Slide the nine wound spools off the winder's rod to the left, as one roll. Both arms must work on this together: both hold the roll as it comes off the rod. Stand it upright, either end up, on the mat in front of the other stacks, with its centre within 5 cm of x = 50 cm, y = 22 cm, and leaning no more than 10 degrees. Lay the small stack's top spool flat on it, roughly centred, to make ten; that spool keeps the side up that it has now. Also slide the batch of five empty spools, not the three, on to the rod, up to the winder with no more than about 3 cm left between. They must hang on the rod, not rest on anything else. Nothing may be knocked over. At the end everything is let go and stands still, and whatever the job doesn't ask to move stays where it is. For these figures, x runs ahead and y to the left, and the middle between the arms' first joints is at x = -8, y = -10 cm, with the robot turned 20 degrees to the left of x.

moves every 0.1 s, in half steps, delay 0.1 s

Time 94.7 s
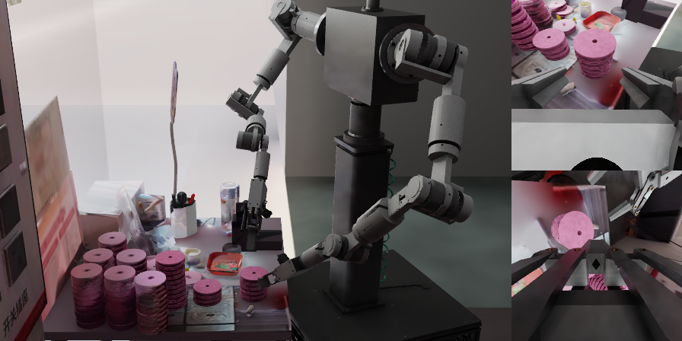C520 R495716666487576436484435426000e498642797 L509734646457567561581500558074e591624558

R502506501
R502506501
R503506499
R502506501
R500504500
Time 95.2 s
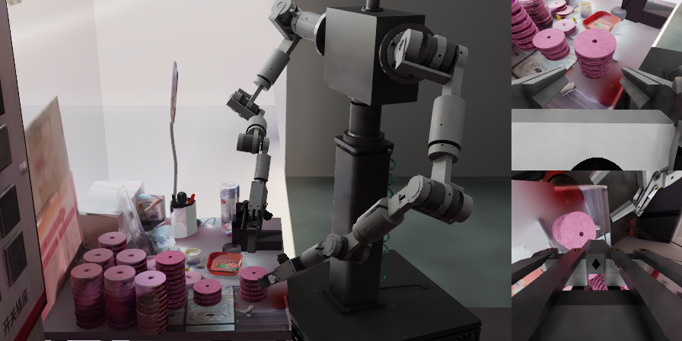C520 R495718666487576436484435426000e499643797 L509734646457567561581500558074e591624558

R500504500
R502504501
R503504499
R502506501
R500506500
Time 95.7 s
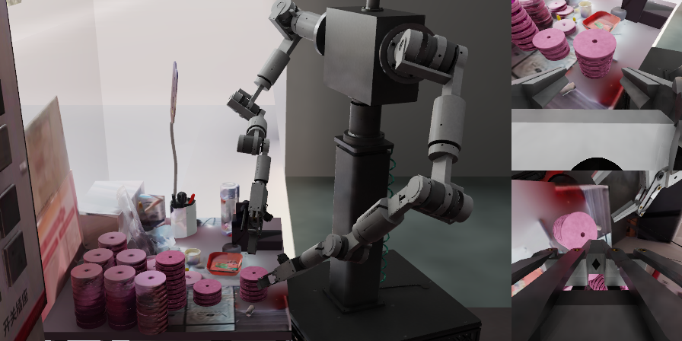C520 R496719666487576436484435426000e499643797 L509734646457567561581500558074e591624558

R500504500
R502504501
R502504501
R502504501
hold
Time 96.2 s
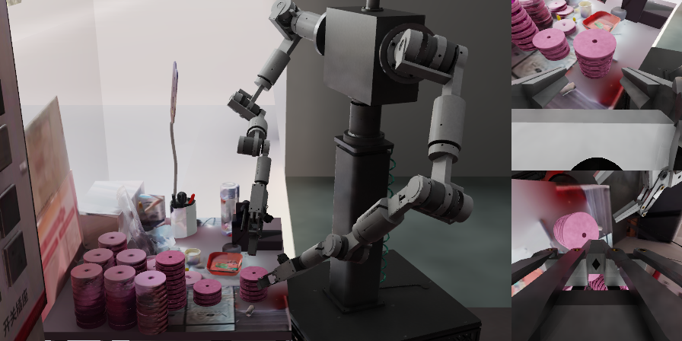C520 R496720667487576436484435426000e499643797 L509734646457567561581500558074e591624558

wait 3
R500502500 L500502500
R499504497 L497504501
R499504497 L497504503
R501504498
R501504498 L499502502
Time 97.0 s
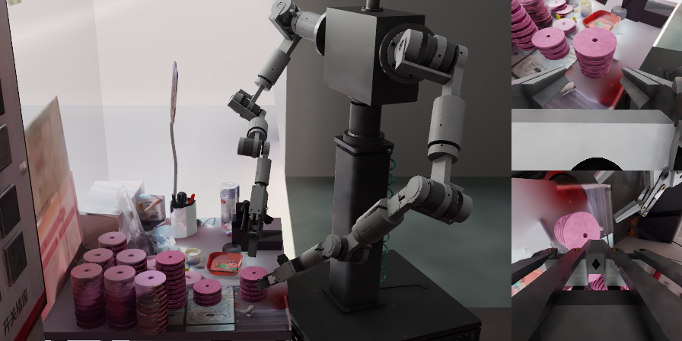C520 R496721667487576437484435426000e500643797 L509735646457567561581500558074e591624558

R501504498 L499504502
R500504500 L499504502
R500506500 L497504501
R499506497 L497504503
R499504497 L499504504
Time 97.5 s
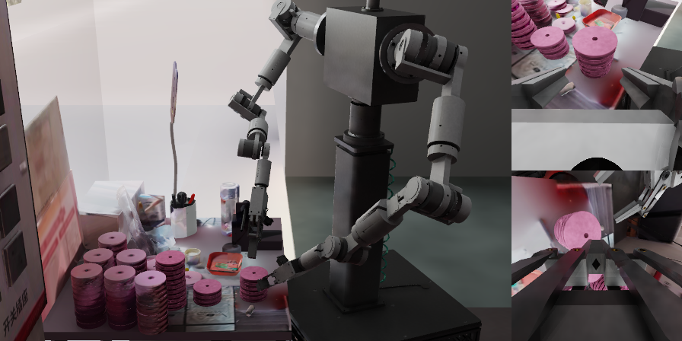C520 R496723666486576437484435426000e500643797 L508735647457567561581500558074e591625559

R501504498 L499504502
R501504498 L499504502
R501504498e511504500 L499504502
R500504500e511504500 L499504502
R501504498 L497504501
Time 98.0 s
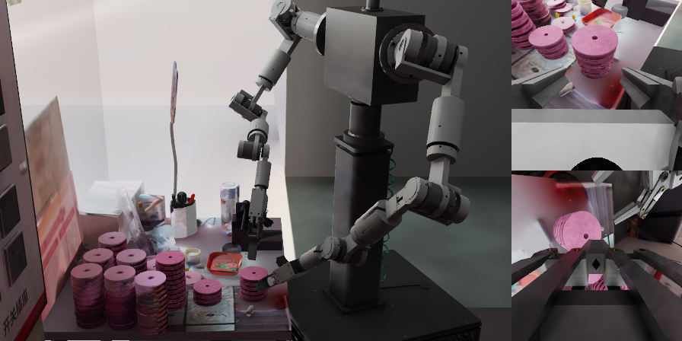C520 R496723666487576436484435426000e501643796 L508736647457567561581500558074e590626560

R501506498 L497504501
hold
R498502499 L499502502
R498504499 L499504504
R501504498 L499504504
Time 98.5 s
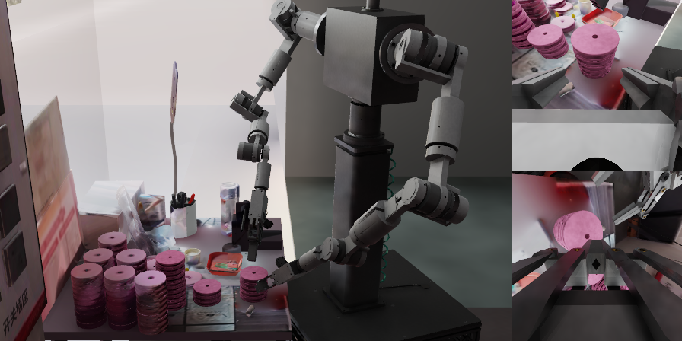C520 R496724666486576437484435426000e502643796 L508737648457567561581500558074e590626561

R501504498 L497502501
R501504498 L497504501
R500504500 L499504502
R501504498 L499504504
R501506498 L499504502
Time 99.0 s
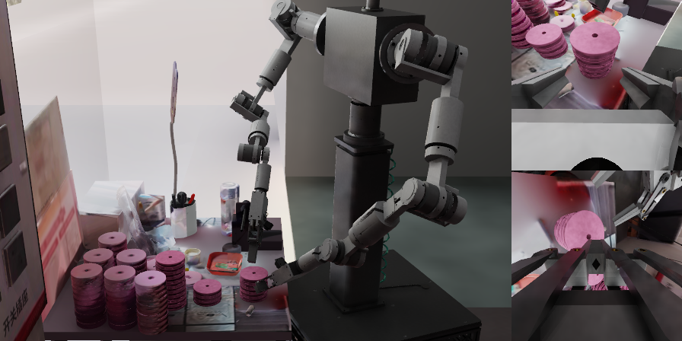C520 R496726666486576437484435426000e502643795 L507738648457567561581500558074e589627562

R499504497 L499504502
R498504499 L499504502
R500504500 L497504501
R501504498 L497504501
R499504497 L499504504
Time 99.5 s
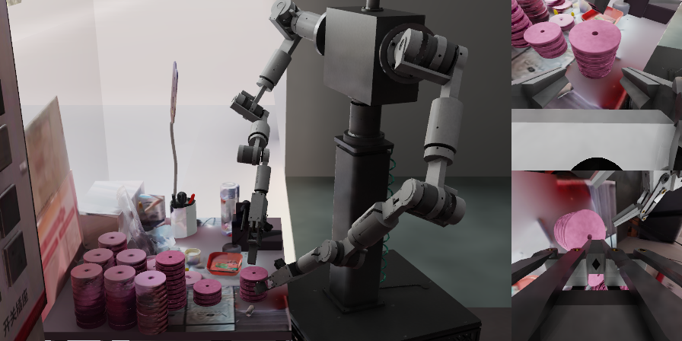C520 R496727665486576437484435426000e502643795 L507739648457567561581500558074e589628563

R499504497 L499504504
R501504498 L499504502
R500504500 L497504501
R498504499 L499504504
R499504497 L499504504
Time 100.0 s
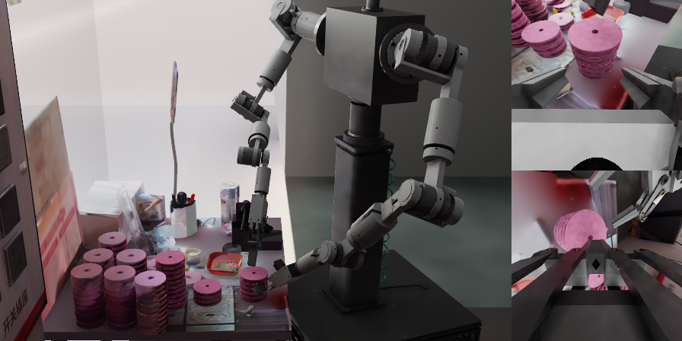C520 R496728665486576437484435426000e503643794 L506740649457567561581500558074e588628564

R501504498
L497504501
R500502500 L497504501
R500504500 L499504502
R500504500 L499504504
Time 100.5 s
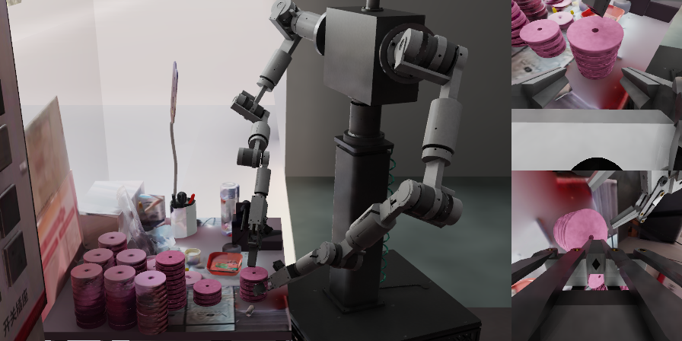C520 R495729665486576437484435426000e503643794 L506741650457567561581500558074e588629565

R501502498 L499504502
L499504502
R500502500 L499504502
L499504504
R498502499 L497504503
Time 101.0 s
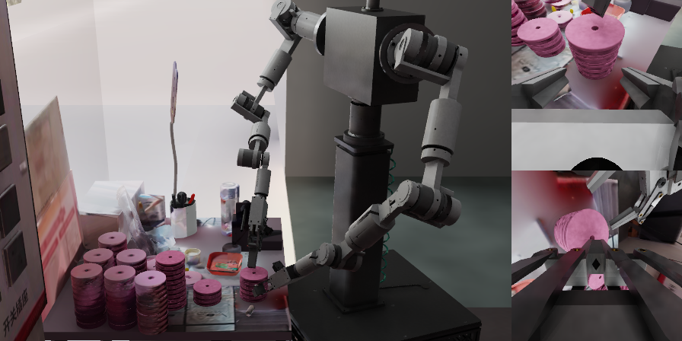C520 R496730665486576437484435426000e503643794 L506742650457567561581500558074e588630566

L499504502
R500502500e511504500 L499504502
R500502500e511504500 L497504501
R500502500 L497504501
R500504500 L499504502
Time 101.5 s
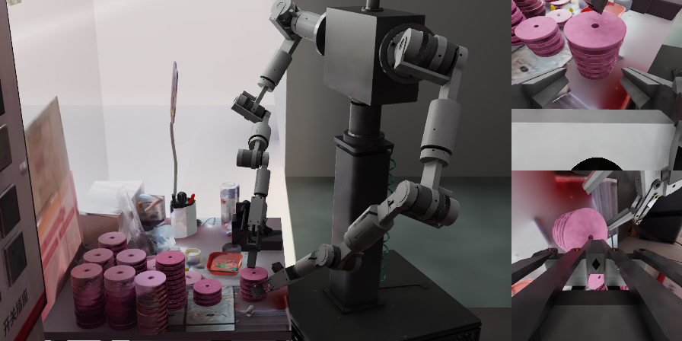C520 R495730664487576436484435426000e504643793 L505743651457567561581500558074e587630567

L499504504
R500502500 L499504504
R500504500 L499504502
L499504502
L499504502
